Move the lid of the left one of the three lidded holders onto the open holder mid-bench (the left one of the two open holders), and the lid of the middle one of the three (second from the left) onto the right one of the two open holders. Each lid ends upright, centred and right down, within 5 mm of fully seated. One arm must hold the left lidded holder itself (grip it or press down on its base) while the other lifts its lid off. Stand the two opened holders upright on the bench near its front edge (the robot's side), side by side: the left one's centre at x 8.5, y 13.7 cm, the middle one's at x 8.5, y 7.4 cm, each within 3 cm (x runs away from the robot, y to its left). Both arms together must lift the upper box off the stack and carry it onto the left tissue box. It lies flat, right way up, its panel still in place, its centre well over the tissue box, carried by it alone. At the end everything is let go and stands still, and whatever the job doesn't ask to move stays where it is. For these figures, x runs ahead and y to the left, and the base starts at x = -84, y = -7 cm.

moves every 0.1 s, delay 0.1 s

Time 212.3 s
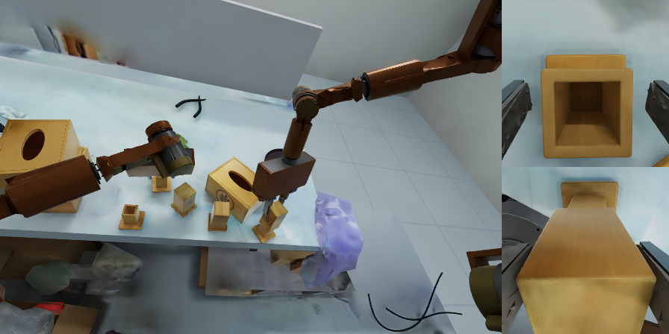C548 R551640334505597475584509553042e616522360 L472656360492594533597500524045e420597275 E473553

R499502498506500499500 L500500500500500500493
R499502498506500499500
R499503499506500498500 Le496493504
R499503499506499499500 Le495492504
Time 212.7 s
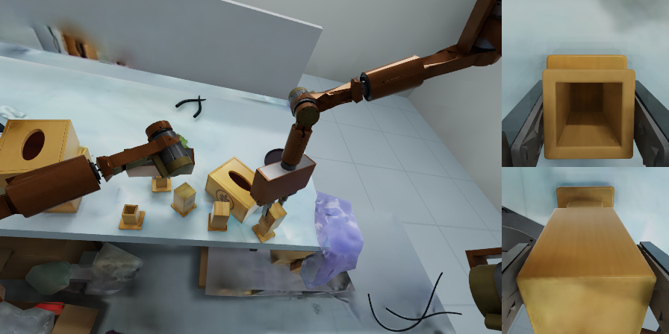C548 R551641333507598484585503553042e612519360 L472656360492594533597500524031e420596276 E473553

R500509501504499499500
R501515504503500499500
R501517506 L500492499
R501517506 L500483499
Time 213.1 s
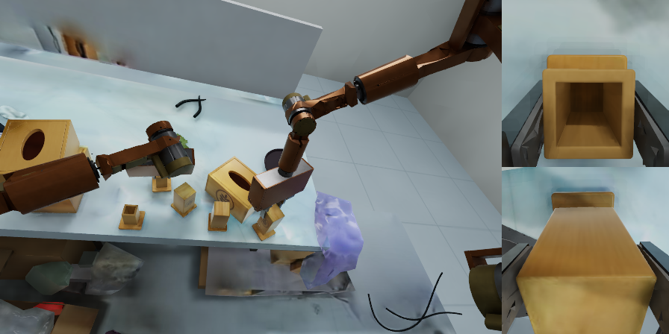C548 R550645334508599490585499553042e607519360 L472656360492594533597500524031e418594277 E473553

R501514503 L502469493500502500500
R501510500 L503459487500503500500e485483508
R500505500 L504454482500504500500e484482508
L504450478500505500500
